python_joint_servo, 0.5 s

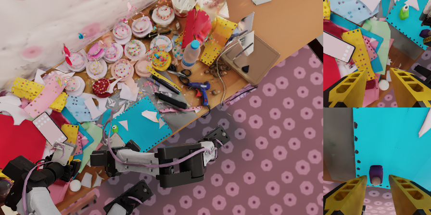R joints 59 114 72 -49 -1 48, 173 90 22, -2 0 -100, 21 -98 0, 45. L joints 22 91 66 -62 15 76, 279 276 120, 14 -21 -97, -81 -58 1, 47. Camera 182 -89 899, 8 -6 -99, -57 -82 0
right.servo_j([1.038, 1.988, 1.257, -0.853, -0.012, 0.830])
right.gripper.move(0.045)
left.servo_j([0.376, 1.587, 1.152, -1.083, 0.254, 1.318])
left.gripper.move(0.047)

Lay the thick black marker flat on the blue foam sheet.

right.servo_j([1.014, 1.911, 1.301, -0.978, -0.006, 0.759])
